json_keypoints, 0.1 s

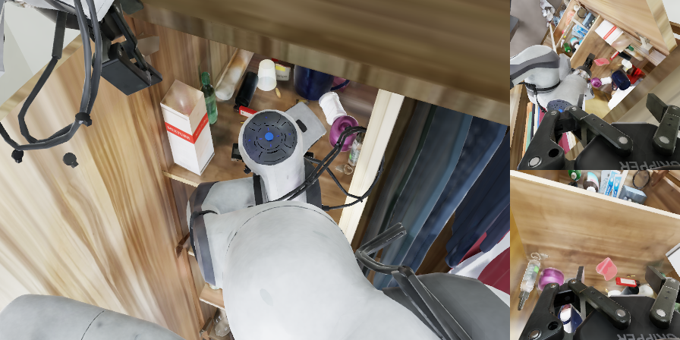R 441 94 73, 51 6 -86, -9 100 1, 88. L 282 220 468, 45 -18 -88, 82 47 32, 88. Camera -105 6 835, 56 13 -82, 22 -98 0
{"right": {"points": [379.2, 87.2, 176.1, 445.6, 40.0, 72.7, 436.3, 148.0, 74.2]}, "left": {"points": [229.0, 241.2, 573.5, 326.8, 245.4, 485.6, 238.1, 194.6, 450.8]}}

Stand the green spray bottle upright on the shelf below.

{"right": {"points": [377.1, 85.2, 176.9, 444.1, 35.8, 74.8, 436.9, 143.8, 75.3]}, "left": {"points": [229.0, 241.2, 573.4, 327.0, 245.5, 485.6, 238.0, 194.4, 450.7]}}
